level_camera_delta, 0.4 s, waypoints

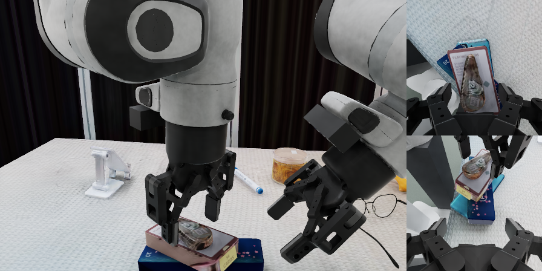R 105 254 354, -66 75 1, 2 0 100, 85. L -15 247 364, -5 100 5, 71 0 70, 68. Camera 333, 0 31 95, 100 0 0

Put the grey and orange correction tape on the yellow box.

R500500500500500500501 L488424520500501500500
